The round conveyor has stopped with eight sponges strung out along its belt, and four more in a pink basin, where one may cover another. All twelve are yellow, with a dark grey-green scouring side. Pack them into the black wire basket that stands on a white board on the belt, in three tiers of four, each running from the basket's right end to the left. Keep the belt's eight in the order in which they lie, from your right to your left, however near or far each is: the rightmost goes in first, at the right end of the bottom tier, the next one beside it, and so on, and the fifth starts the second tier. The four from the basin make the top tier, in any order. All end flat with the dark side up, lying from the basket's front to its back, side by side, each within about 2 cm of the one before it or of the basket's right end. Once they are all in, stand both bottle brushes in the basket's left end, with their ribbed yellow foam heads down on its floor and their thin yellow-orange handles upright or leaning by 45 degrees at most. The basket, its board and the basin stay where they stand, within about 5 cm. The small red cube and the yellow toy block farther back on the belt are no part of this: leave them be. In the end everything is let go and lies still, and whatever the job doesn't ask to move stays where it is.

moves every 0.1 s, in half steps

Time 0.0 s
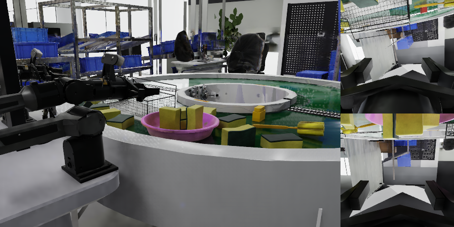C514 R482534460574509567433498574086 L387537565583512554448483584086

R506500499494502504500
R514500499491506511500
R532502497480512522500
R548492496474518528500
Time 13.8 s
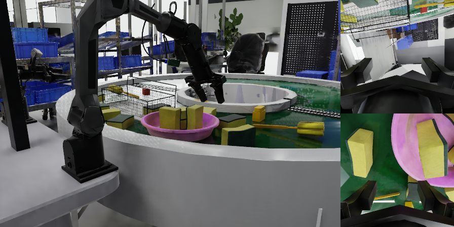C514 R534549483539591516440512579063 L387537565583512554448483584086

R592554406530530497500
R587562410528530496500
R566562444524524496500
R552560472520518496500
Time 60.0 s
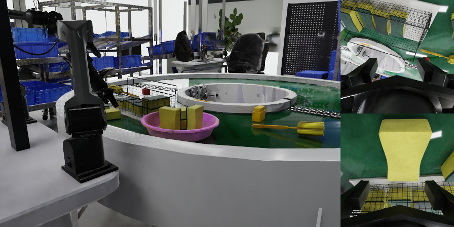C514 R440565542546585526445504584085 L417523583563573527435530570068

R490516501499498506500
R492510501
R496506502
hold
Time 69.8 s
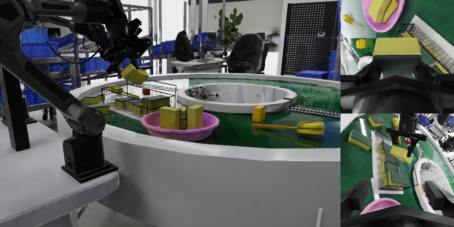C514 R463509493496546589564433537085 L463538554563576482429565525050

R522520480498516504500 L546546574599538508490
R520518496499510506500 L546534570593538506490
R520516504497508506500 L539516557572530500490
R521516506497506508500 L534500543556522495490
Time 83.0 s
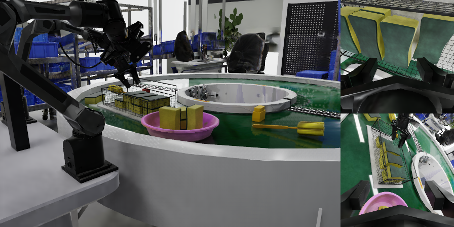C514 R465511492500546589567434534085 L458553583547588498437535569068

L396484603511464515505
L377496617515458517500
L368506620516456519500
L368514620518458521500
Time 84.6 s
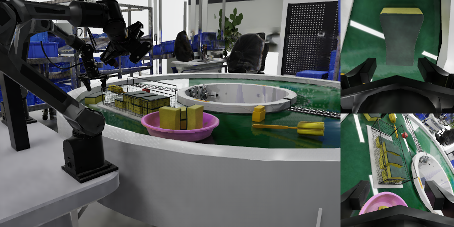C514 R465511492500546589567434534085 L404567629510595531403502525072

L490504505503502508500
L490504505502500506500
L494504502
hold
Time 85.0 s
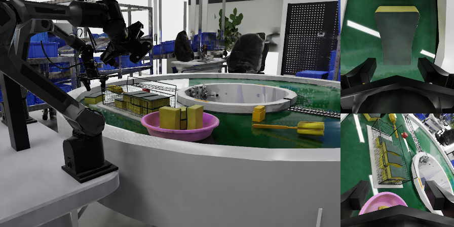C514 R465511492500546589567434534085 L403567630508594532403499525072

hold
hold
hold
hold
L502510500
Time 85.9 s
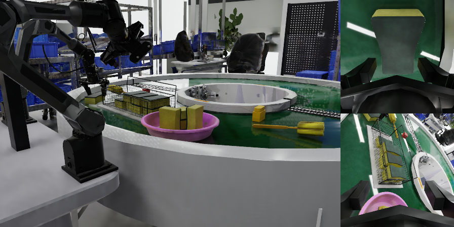C514 R465511492500546589567434534085 L403574630507595531403499526072

L501532510502502500500
L501512508
L499502506
L498498504
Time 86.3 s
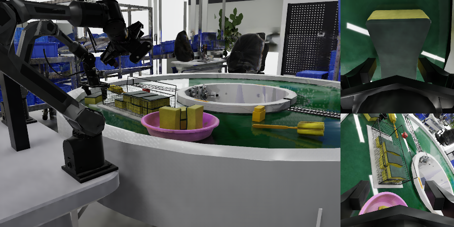C514 R465511492500546589567434534085 L404577631507595531404498527072

L498498502
L498498502
L498496502
L498496502
L498496502
L498498502500500500463
L500498502500500500463
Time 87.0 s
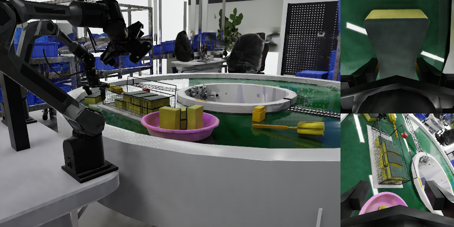C514 R465511492500546589567434534085 L403577631507595531404499526055

L500498500500500500477
L500498500500500500487
L500498500500500500487
L500498500500500500487
R502504500495492490500 L500488500
R504506502488486481500 L500478500
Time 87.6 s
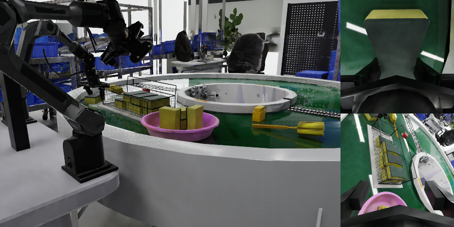C514 R465512492500546589565433535085 L403577631507595531404498526050

R512516503479468460500 L516432497503504494490
R518524502469452440500 L532388493507508489490
R524532500464440429500 L564360474506518479490
R530536495462434425500 L590356454506526473490
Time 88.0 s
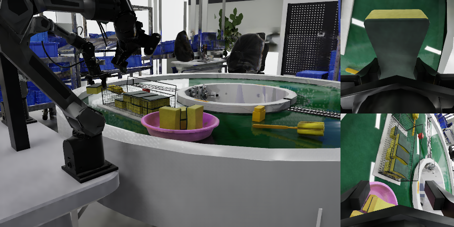C514 R469516493495560580532425558085 L409561630515593534405504531050

R534538493461432423500 L616388424492538473490
R537538491461430423500 L632420400482548475490
R543538490461428423500 L645454385474556478490
R547540490462426425500 L650476377470558480490
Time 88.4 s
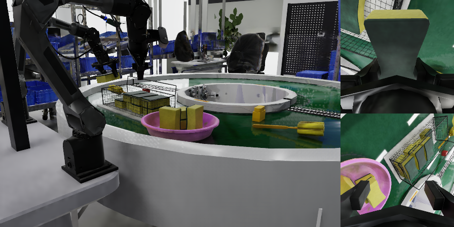C514 R474521494494575566483434573085 L426548619532592524415517550050

R553538487464424427500 L647488383472554480490
R555536485464424427500 L641492390476550480490
R559532485462422429500 L607496417482536481490
R561528485462422429500 L577500439487524483490
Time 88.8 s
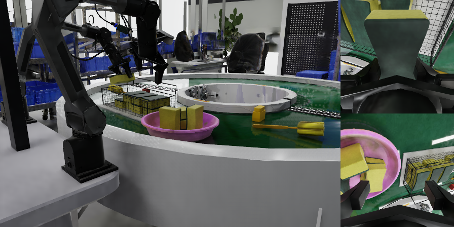C514 R483530493500588547428467561085 L449548602544590501434531569050

R563524485460420431500 L543500464491512489490
R563522485458420433500 L526494480493506491490
R567516486456420435500 L519488488495502492490
R569512486456420435500 L519486488495500492490
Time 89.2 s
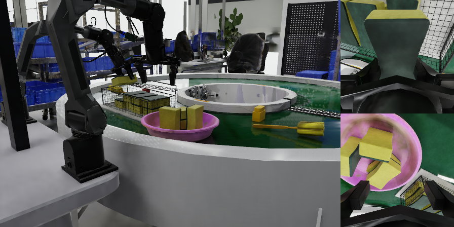C514 R489535493509594533405499530085 L451549600544590498437533571050

R571506484453418438500 L517488489495500492490
R573502482451416440500 L517488489495500492490
R575496482447416442500 L513490491495500492490
R575492480445418444500 L509492493
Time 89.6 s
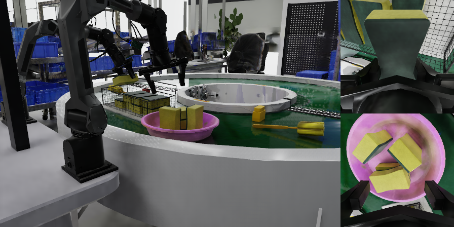C514 R499541493523596516407526473085 L452548599547588497438536570050

R575486480441418447500 L506496498
R574482478437420447500
R572476476436426451500
R572472474436432455500
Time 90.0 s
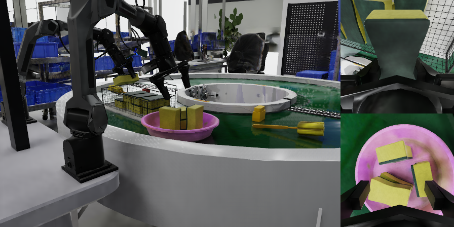C514 R507545493537593502436527429085 L453548599548588496438537570050

R562468471449450464500
R552466472459464469500
R540462471474480474500
R532458473484490477500
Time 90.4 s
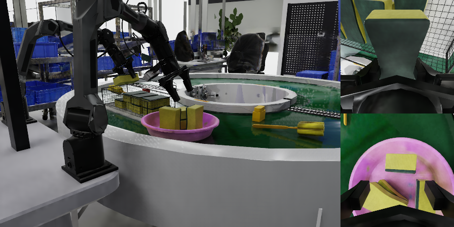C514 R511546493544590496453519414085 L453548599548588496438537570050

R528454474490496479500
R526454474490498481500
R526456474492498481500
R526456474492498481500
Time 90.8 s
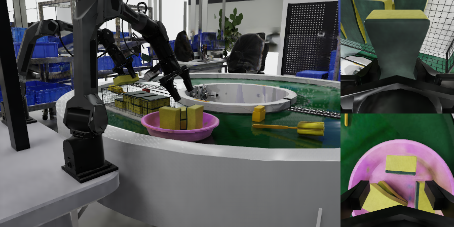C514 R512546492545589495454518413085 L453548599548588496438537570050

R524458476493500483500
R518468480495500484500
R515478487495500488500
R509488493498500494500
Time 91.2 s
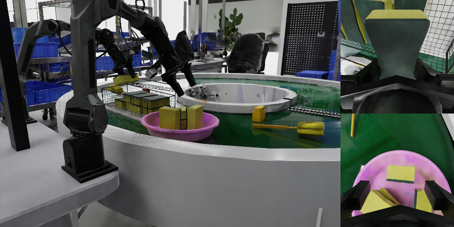C514 R514541490551586493456519412085 L453548599548588496438537570050

R504498496
hold
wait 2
R508524499
R516548497
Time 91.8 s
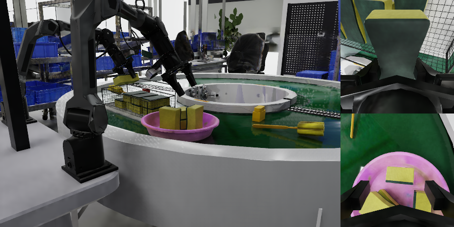C514 R515542489551586492456518412085 L453548599548588496438537570050

R526586494 L500520500
R534614493500502500500 L500540500502500502490
R530602493 L498568500
R522576496 L498588498
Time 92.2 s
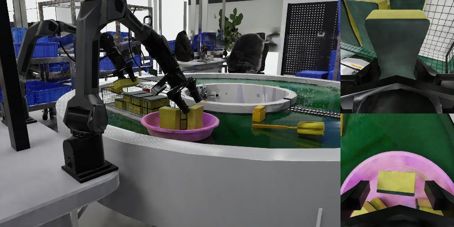C514 R519556488552585492455519413085 L453554599548588498438536570050

R512540499 L500576498500502504505
R504522498 L500558498
R502514496 L500530498
R500512496 L500514496
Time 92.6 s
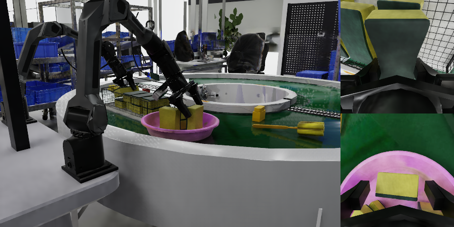C514 R520558488552585492455520413085 L453562599547588498438535571050

R500512496 L498508496
R500512496 L498506496
R500510496498500502460 L498506494498502502519
R500508498498500502460 L496508494498502502519
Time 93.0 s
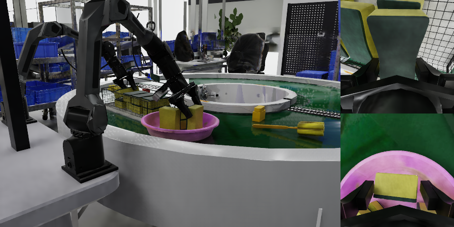C514 R520560488552585492455519413063 L453562599547588498439535571062

R498504500498500500466 L496506494498500502512
R498502500500500500484 L498506496
R498500500500500500484
R498500500500500500484
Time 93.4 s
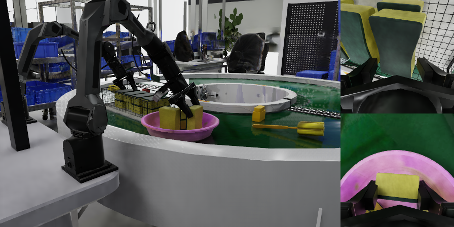C514 R520560487552585492455519413054 L453563598547588497439535571068

hold
R498490500 L498492500
R498480500 L498482500
R503448508507506493490 L498446498
R507418515515512487490 L500410500
R505386538540530475490 L471390484504500496500
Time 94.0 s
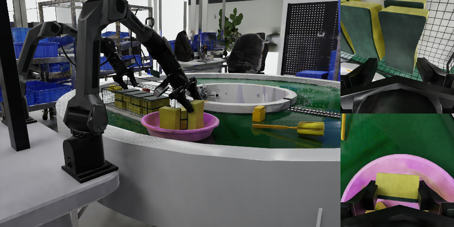C514 R521554489555584493452524415054 L453556598547588496438536570068

R503372556559546463490 L441388467506500496500
R488384569573554464490 L418390453509500491500
R474398576577556465490 L407392450511498489500
R459424582580552475490 L412400453513496485500
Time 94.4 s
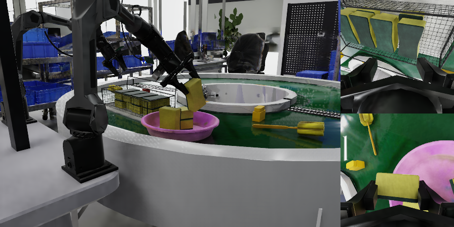C514 R518539501568573504440559447054 L442537590553585501441536572068

R449440585583550481490 L418408459515496483500
R439456589583546487490 L439436471511496487500
R434468592584544491490 L456460484507496491500
R430482592582542495490 L480486496
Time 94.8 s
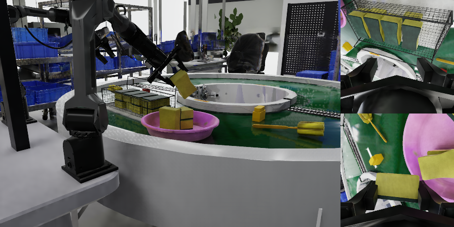C514 R507535515574565515435576494054 L432524584560580507443536574068

R426488593582540499490 L492502503
R424490593585538503490 L499510508
R422490595587536505490 L501510508
R422488595589532509490 L501510508
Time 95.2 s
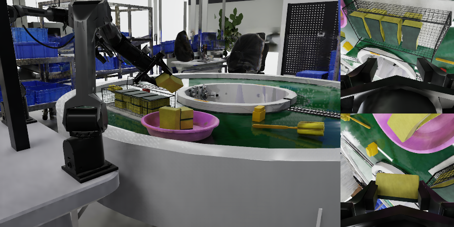C514 R493538530576559526436566539054 L431524584560580508443536573068

R422484595593530510490 L503508508
R429480590591526512490 L502508506
R433476588587522513490 L502508506
R454476568567514508490 L502506504
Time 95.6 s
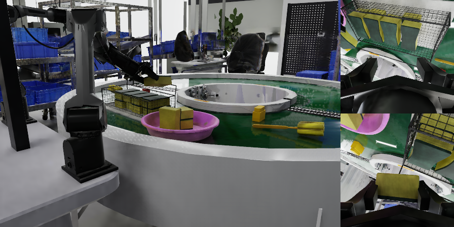C514 R481541544577552538440535572053 L431524584559580507442536573068

R472476547549508506490
R490470525530504499490
R499464514518504496490
R502462506512502495490
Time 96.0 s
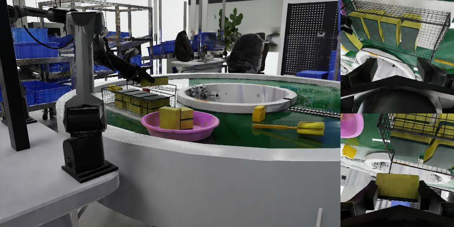C514 R478543548576549542441523578053 L431525585559580507442536573068

R504462504509502493490
R504462504509502493490
R504462504507500493490
R504466502505500494490
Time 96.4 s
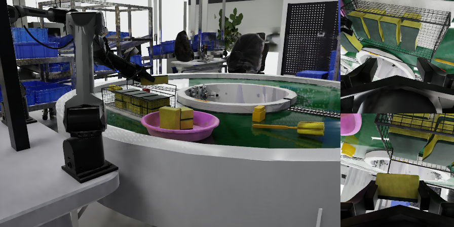C514 R478541549576548544441522578053 L431525585559580507442536573068

R504472498506502496490
R504478496
R502486498
R502494498
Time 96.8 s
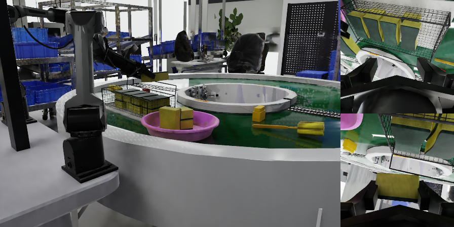C514 R478538549577546544442522579053 L431525585559580508442536573068

hold
hold
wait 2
R500520498500508496490
R502540498501516492490
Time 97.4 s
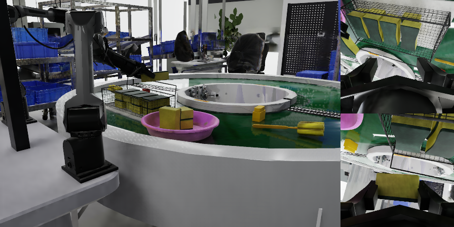C514 R479538549579544543444521580053 L431525585559580508442536573068

R502570498499516492490
R502594498498512494490
R504582496498506496505
R505566494
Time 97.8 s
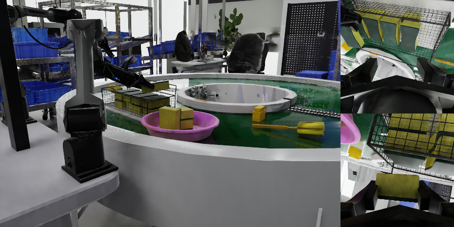C514 R479550549582542538450522583053 L431525585559580508442536573068

R503538494
R501522494
R501516494
R501516494
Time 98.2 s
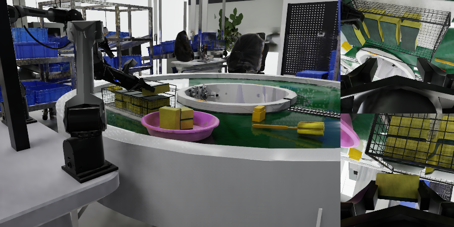C514 R479551549583541538450522584053 L431525585559580508442536573068

R501516494496500500518
R501516494496502500518
R501512494496502500510
R502508496
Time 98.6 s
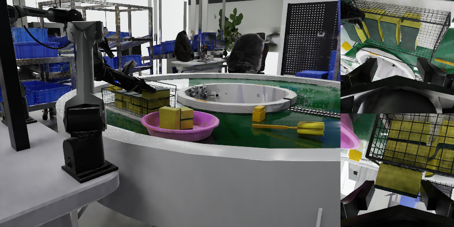C514 R479553548583541538450523584070 L431525585559580508442536573068

R502504496
R502504496
R502492498
R502482498
R500448500500500500500
R500412502
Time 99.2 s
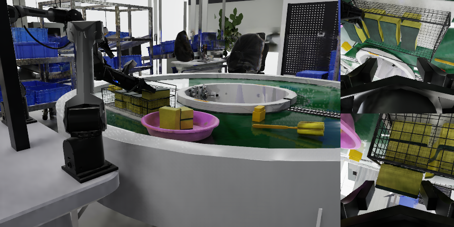C514 R479551548582543538449525583070 L431525585559580508442536573068

R526412480501502514500
R554432455497506530500
R586476422490508549516
R598512403485504559516
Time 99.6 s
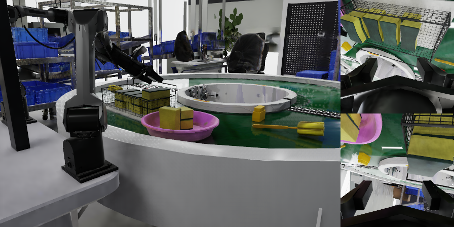C514 R488541539576557531451519585081 L431525585559580508442536573068

R595542394485500561508
R586558396487496559500
R572564406494496553500
R565564414500496548500
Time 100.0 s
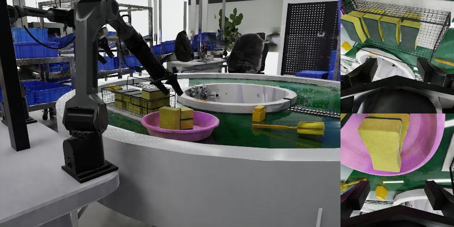C514 R505551517556581518451515586085 L431525585559580508442536573068

R546548448509498535500
R530532477514498525500
R513512509519496512500
R504500526521496506500
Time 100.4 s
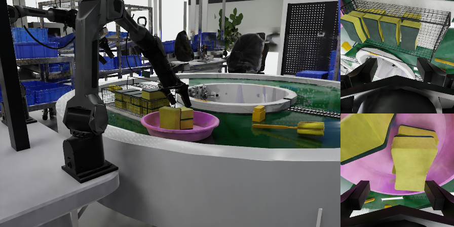C514 R510557507545588514450511586085 L431525585559580508442536573068

R501494534520496502500
R501492536518496502500
R501494536518496502500
R501494536518496502500
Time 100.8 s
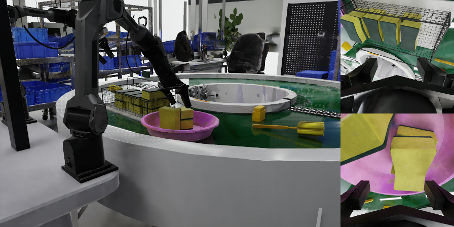C514 R509557507544589516449509586085 L431525585559580508442536573068

R503492532518498500500
R502494526514498499500
R502496518508498499500
R501498510
